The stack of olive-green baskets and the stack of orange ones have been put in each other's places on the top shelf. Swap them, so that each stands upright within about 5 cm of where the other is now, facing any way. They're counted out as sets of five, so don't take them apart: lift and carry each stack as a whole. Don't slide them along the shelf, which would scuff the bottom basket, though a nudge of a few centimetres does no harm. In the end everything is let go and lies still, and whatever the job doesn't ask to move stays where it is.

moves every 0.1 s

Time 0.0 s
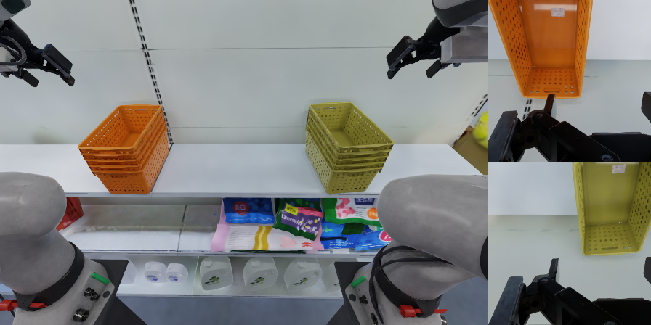C542 R599559389502588547400502501088e582515239 L383561391500589545400501499088e397515244

R490502501498503502474 L499502501499497499474
R479505503497505503474 L498504502497495497474
R457510506492510507474 L496509505494489494474
R438514510487514511488 L494513508491485492490
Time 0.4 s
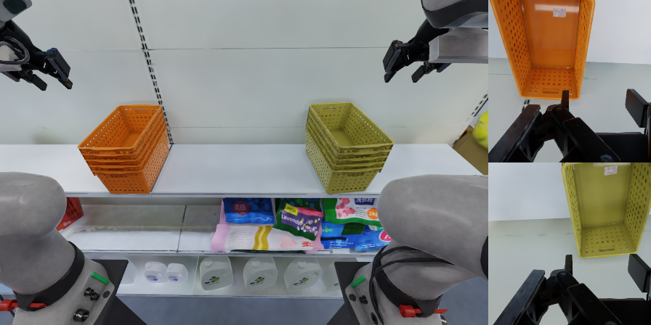C542 R593561389502589545400498507062e581513241 L383563392501590543400503494062e397514245

R423516515481516514500 L491516510488481490500
R417515520477517517500 L490515513487480489500
R416514524473516519500 L490513514486479488500
R418514527471515520500 L491512514486479489500
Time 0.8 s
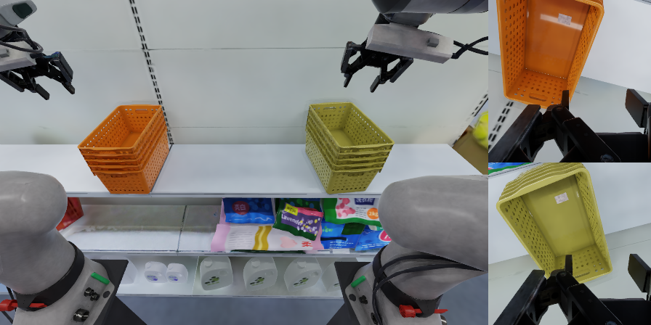C542 R570566391492596527404486524062e581503254 L380569393503594534404513475062e399507253

R420514529470514521500 L492512514486480489500
R420513529469513521500 L492511514487480489500
R417513528469514521500 L492512514487480488500
R414513527470514520500 L492512514486479488500
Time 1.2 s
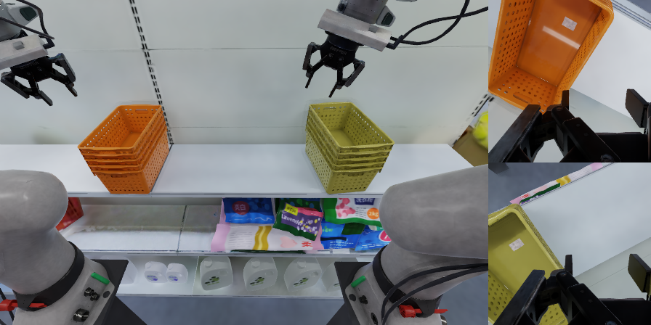C542 R550571397476597504411476540062e581492276 L378573396507596526411518457062e399500262

R408514525472516518500 L492513514485477487500
R404514523473518517500 L491514515485476487500
R400515518476521513500 L490515517484475486500
R398515515479524510500 L490516517484475485500
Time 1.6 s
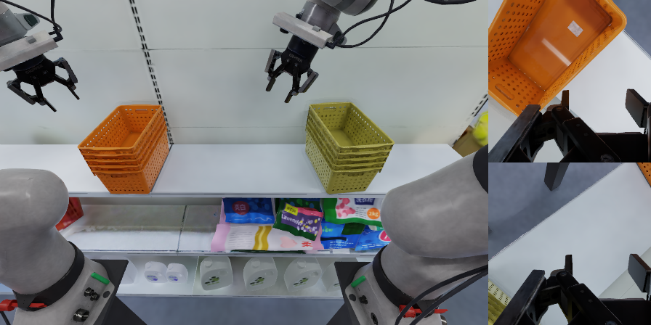C542 R520578403456588483427476564062e579489301 L376579399515598514429521433062e399494276

R398515512485527504500 L490516518484475485500
R397515509489530500500 L489516518484475485500
R397514505492532495500 L489516518484475485500
R398513502494534493500 L489516518484475485500
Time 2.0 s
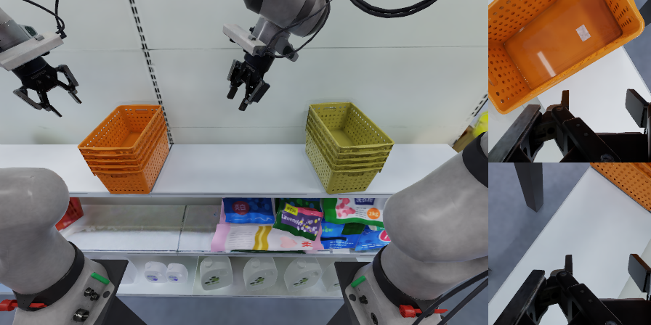C542 R489585405453587488450485585062e573491313 L373585403526596505451518415062e396490290

R400514502495534491500 L490516518485475485500
R402517504495534490500 L490515518485474485500
R407518508494531493500 L490514517485476485500
R410518512494529496500 L491513516486477486500
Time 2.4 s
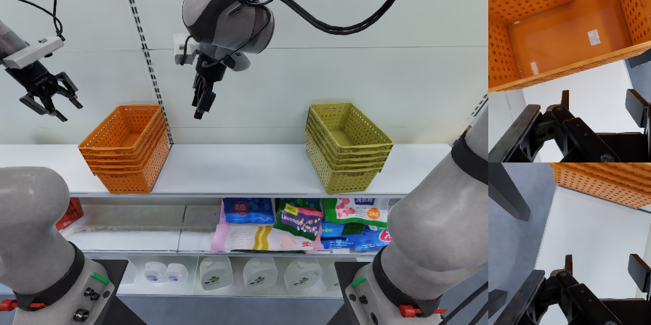C542 R461589403460591499480492598062e565494321 L370591406539592500476510404062e392489303

R423517516493523499500 L492510515488481488500
R433515517493520502500 L493508514490483489500
R450510517495515503500 L495504512492487491500
R463506516496511502500 L496501509494490493500
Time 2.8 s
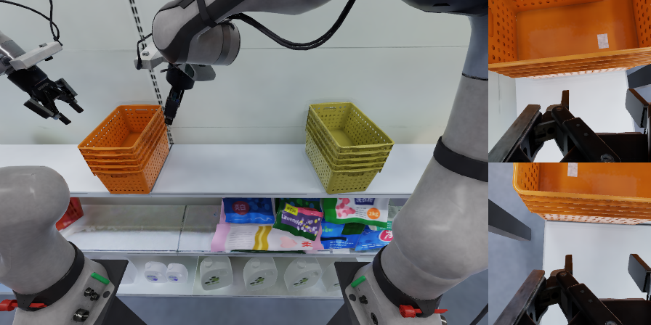C542 R442595405458591500499499600062e557500332 L368595409546589498492502400062e389490311

R478502513498507501500 L498498507496494495500
R488498510500504500500 L499496505498496496500
R494496507501503499500 L500494504498497497500
R497496505 L501494504499498497500
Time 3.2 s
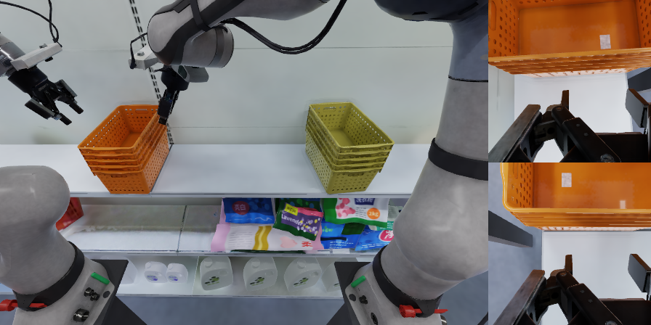C542 R438595406457590500502501600062e555503335 L368596410548588498495501400062e388490313

R498496504 L500494504499498497500
R498497504 L500495504499498497500
R498498503 L499496503
R499499502 L499498502
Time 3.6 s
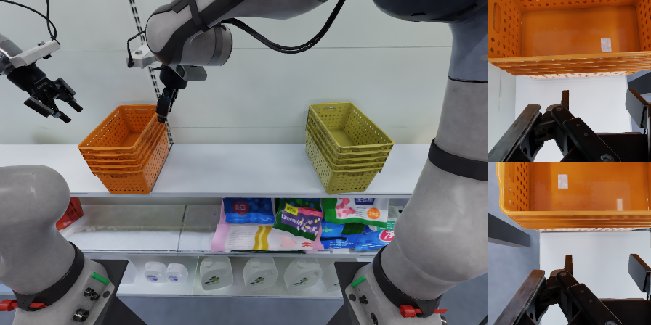C542 R438594407458591502504500600062e554503335 L368594410550587498496500400062e388490314

hold
hold
hold
hold
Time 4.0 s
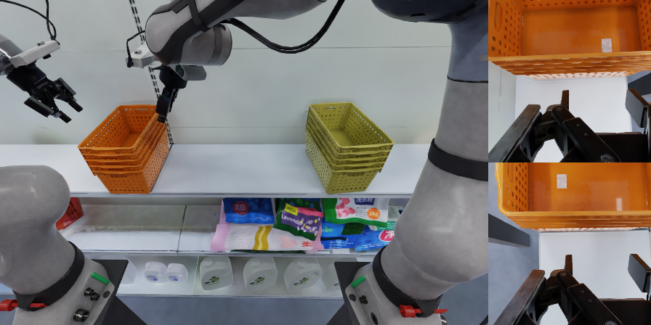C542 R438594408458591502504500600062e554503335 L368594411550586498497500400062e388490315

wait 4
R498508500 L503509500
R495517501 L506518501
R490536502 L510537501
R484551504 L514554502
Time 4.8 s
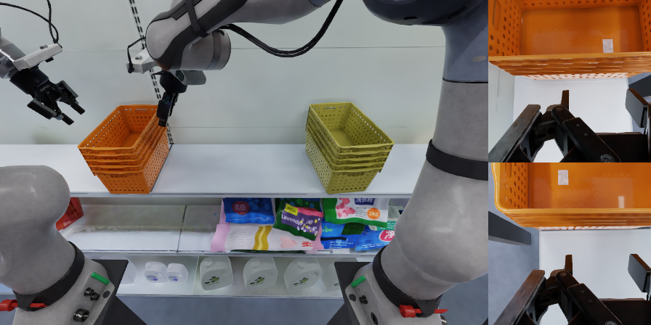C542 R437600407459591501503501600062e552505337 L369598411551586498498499400062e387490317

R480562506 L517567503
R478567507 L519572502
R478562507 L518569502502503501500
R479556508 L516563501502503502500
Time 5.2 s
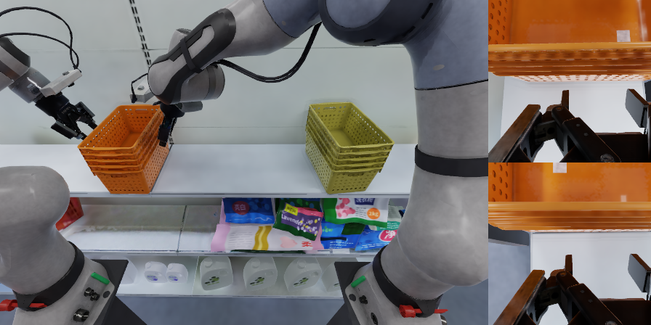C542 R433617408460591500503501600062e546512343 L373615412552586498499498400062e386492324

R479545508 L516554501502503502500
R478537508 L518546500502502502500
R474524507 L522533499502502502500
R471513506 L526522497502502502500
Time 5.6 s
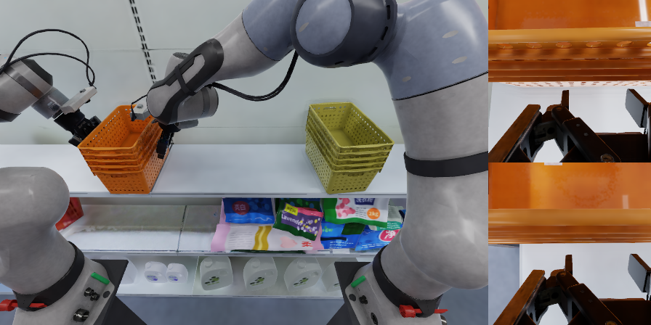C542 R427632409460591500503501600062e539522348 L380630413552586497499497400062e385495333

R468503504 L529511494503503502500
R468496502 L531505491503502502500
R468487497501501503500 L533497485502502501500
R461476492502500506500 L542489478501503499500
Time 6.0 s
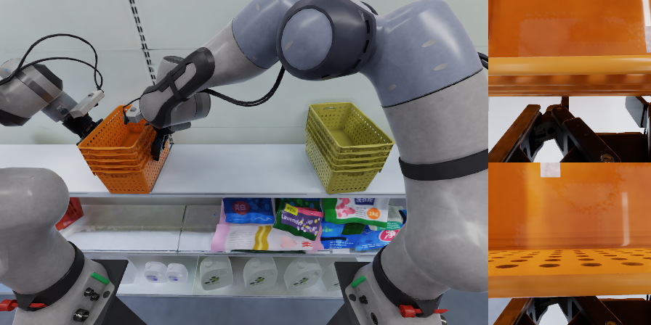C542 R423634409462592500503501600062e536525348 L382633413550587498499498400062e386495334

R462461486502500510500 L544474473500504496500
R463448481503501514500 L545461468499505493500
R467444482503501514500 L548457469498505493500
R470441481503501514500 L552459469497506493500
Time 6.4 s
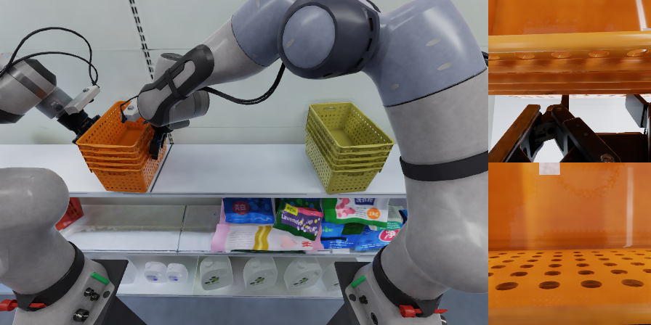C542 R422631408462592501503500600062e536524347 L382627412551586500499501400062e387493328

R470447482502501513500 L551470470497506494500
R469454483501501513500 L549480471496506495500
R467460485501501513500 L547488472495506496500
R465464486501501513500 L545492474495506496500
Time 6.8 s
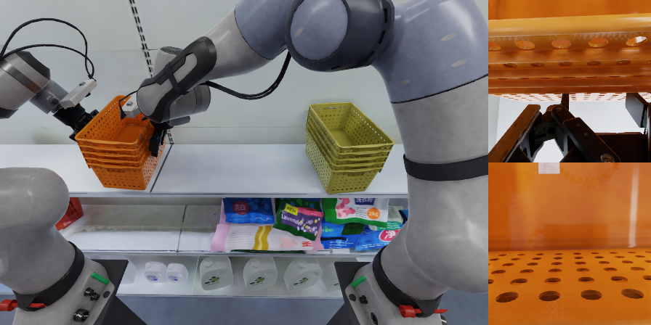C542 R424628407462593502503499600062e537521345 L384622411552586501499502400062e388492323

R465464487501501513500 L545493475495506496500
R464464488501501513500 L544493476495506496500
R464463488501501514500 L544493476496506496500
R464463488501501514500 L544493476496506496500
R471456487501501513500 L551486475496506496500
R478449486501501513500 L558479474496506496500
R499445485501501513500 L579474473496506497500
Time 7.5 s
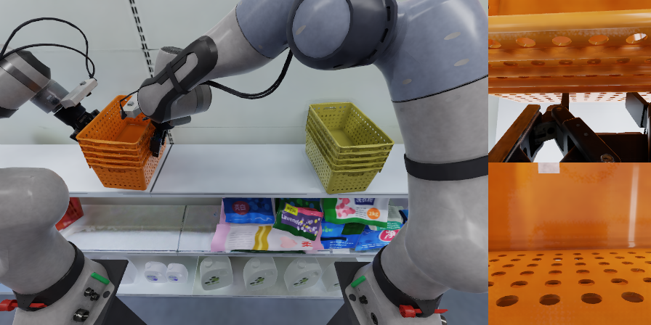C542 R425627407462593502503500600062e539519345 L386621411552585501499502400062e389491322

R517442484501501513500 L597471471496505497500
R540446484501500513500 L619476470496505497500
R554451485503500512500 L633482469496504497500
R563456486504499512500 L641489469497504497500
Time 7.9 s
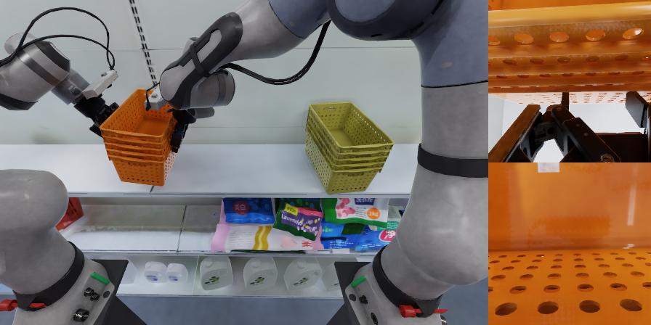C542 R446623406462592498503503600062e550509341 L406615411551586499498500400062e393490316

R565461485505499511500 L643493469497504497500
R563463485505500510500 L641495469498504497500
R560463486506500509500 L638494470498504497500
R558463487507499509500 L636494470498503497500
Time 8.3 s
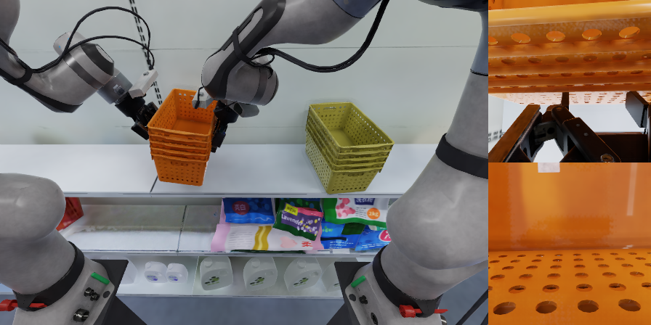C542 R477623405461592496503505600062e564498332 L437615410551586500499501400062e399490313

R558463487506499508500 L636493471498503497500
R554466489506499508500 L632497473498503497500
R551470491505500507500 L629501477498504496500
R533483498505500507500 L612514485497504496500
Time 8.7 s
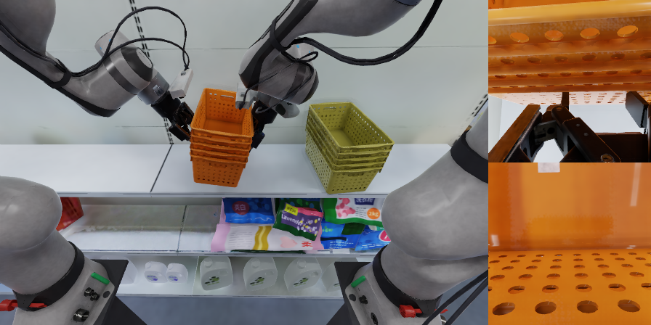C542 R504622403460592496501504600062e571493322 L465614407550586502500502400062e403490314

R518496505505500507500 L596527491497505496500
R495503507504500506500 L574534494496504497500
R480507509504500506500 L558537495497504498500
R468507508504500505500 L547533494498503499500
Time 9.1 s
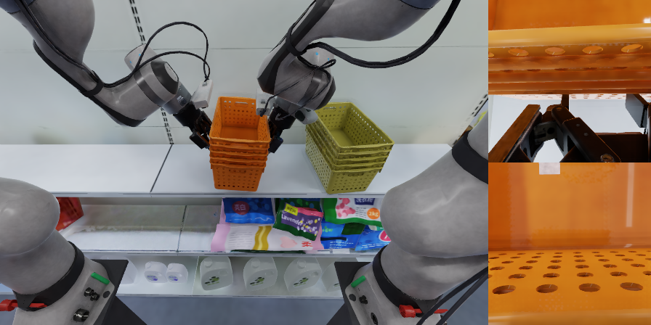C542 R515628404461592497502504600062e573493322 L475624407550587500500500400062e407493326

R463508505504500505500 L543526492499503499500
R461506503504500505500 L542517491501503498500
R460504502504500505500 L541511491502504498500
R460498501503500505500 L541501491502504497500
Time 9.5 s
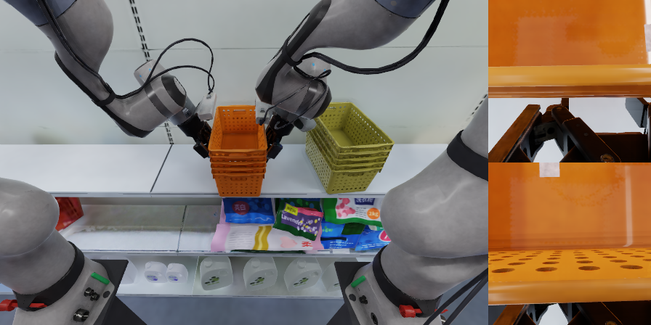C542 R516634404462593499502502600062e572495327 L476633407548588499501499400062e409496333

R460492501502501506500 L541495492501504497500
R461489500502501506500 L541491492501503496500
R461489500502501506500 L541491492501503496500
R461489500502501506500 L541491492501503496500
R461489500502501506500 L541491492501503496500
R461489500502501506500 L541491492501503496500
R461489500502501506500 L541491492501503496500
R472490501502501506500 L530492494501503496500
R482491502502501506500 L520494496501503496500
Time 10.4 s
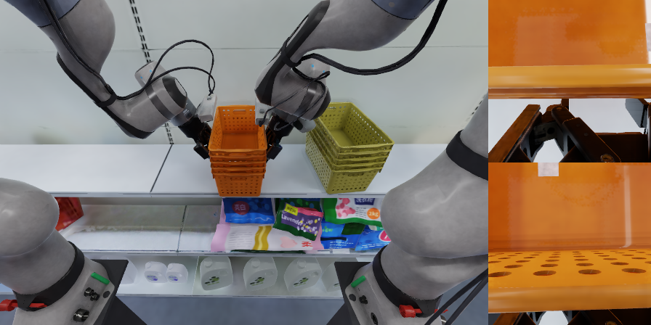C542 R516635405462593499502502600062e572495328 L476634407548588499501499400062e409496334

R499486502502501506500 L503489497501503497500
R515481501502500505500 L487484497501503497500
R522465501501500505500 L480468497501504498500
R529451499502500504500 L473453498502503498500
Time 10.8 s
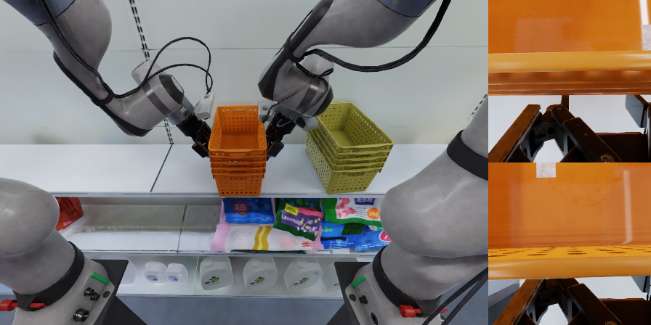C542 R517632406459591498502503600062e573494326 L475631408551586497500496400062e408495332

R529436497503500502500 L472437497503503500500
R527426493503500501500 L473428494504503502500
R525419490503500500500 L474422490504502503500
R525416489 L475419488503502504500
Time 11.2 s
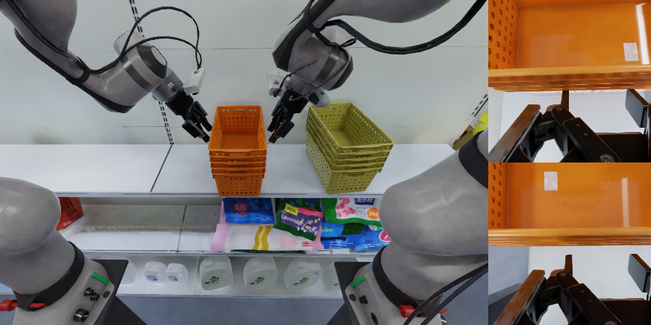C542 R522612407457590499501502600062e576490312 L471611410553585497499497400062e404491319

R538419491502501499500 L487422487503501505500
R552423492502500499500 L500426488503500505500
R575447495502499500500 L530449490503499505500
R591470498502499501500 L555472491502498506500
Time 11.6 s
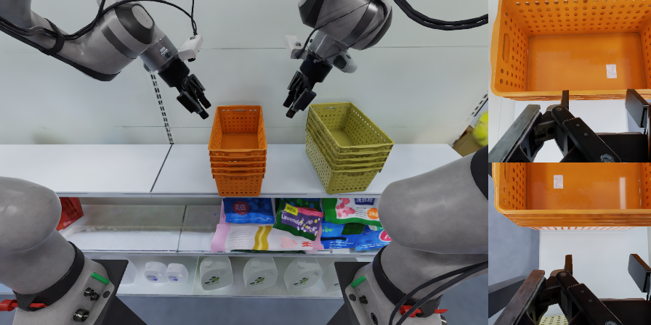C542 R536590407457590499501502600062e578489297 L475590408552585499500498400062e402489306

R600492499502497503500 L575494492501498507500
R602505500501496504500 L586507495502498507500
R601510501501495504500 L591514501502498506500
R598511503501494504500 L593516506502498505500
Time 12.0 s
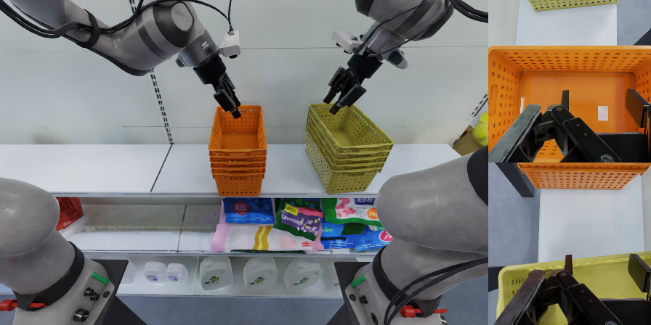C542 R567590407455589499500501600062e582489297 L499589403547588500504498400062e407490310

R596511506501494504500 L594516508501498504500
R595511509501493504500 L596515510501498503500
R590511510501493503500 L593513509501498502500
R585511510501494503500 L590512509502498501500
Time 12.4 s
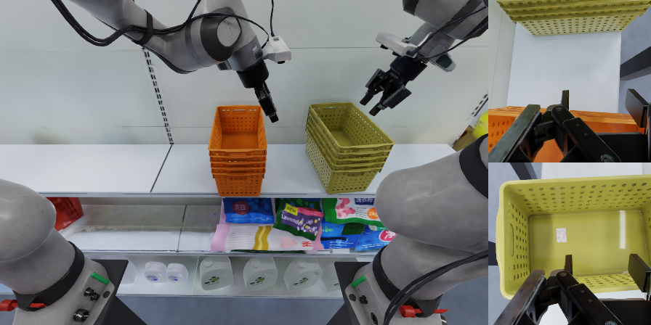C542 R597592408453588497496501600062e587489306 L526592403543590501508498400062e414495326

R571510509501494503500 L578510508502498501500
R560508508501494503500 L568508507
R544506506501495503500 L551505507503500501500
R532504505501495503500 L538503507503500501500
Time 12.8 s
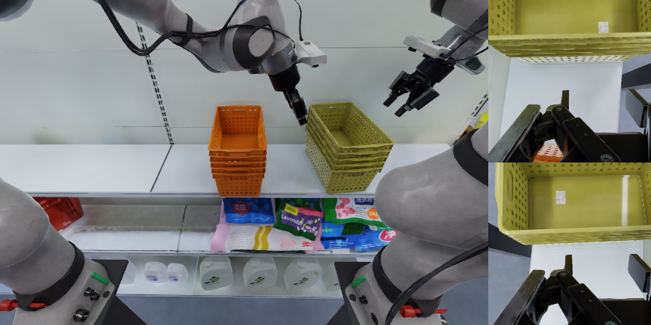C542 R615594410451587495494502600062e592491316 L544595403543590501510497401062e423502337

R518502503502496502500 L523501506503501501500
R508501502502496502500 L512500504504501502500
R503500500502496501500 L505499503504501502500
R501499498502496501500 L502499502504502502500
